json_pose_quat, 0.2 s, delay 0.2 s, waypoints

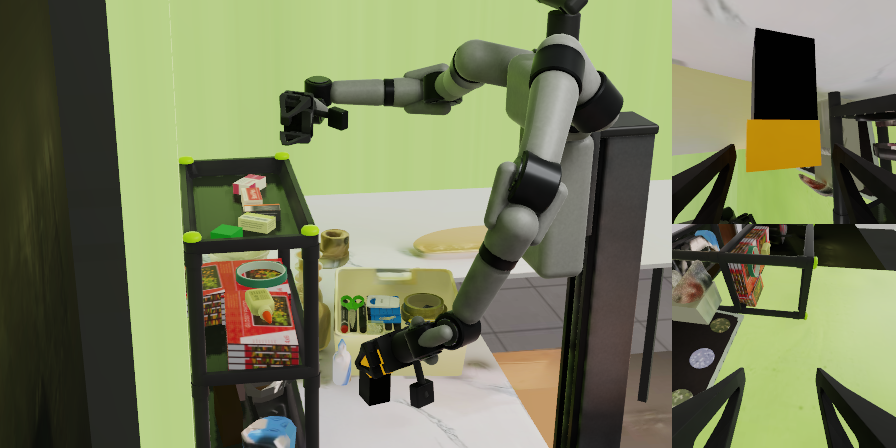R 470 -259 430, 43 90 -11, 0 12 99, 58. L 364 136 92, 40 -72 -57, 88 48 1, 79. Camera 753 1793 1003, -17 -92 -35, -98 19 0
{"right": {"position": [0.470, -0.259, 0.430], "rotation": [0.165, 0.147, 0.731, 0.646], "gripper": 0.058}, "left": {"position": [0.364, 0.136, 0.092], "rotation": [0.402, 0.453, 0.760, -0.235], "gripper": 0.079}}

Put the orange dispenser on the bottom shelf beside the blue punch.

{"right": {"position": [0.471, -0.259, 0.430], "rotation": [0.171, 0.144, 0.733, 0.643], "gripper": 0.059}, "left": {"position": [0.363, 0.130, 0.078], "rotation": [0.404, 0.444, 0.764, -0.235], "gripper": 0.081}}
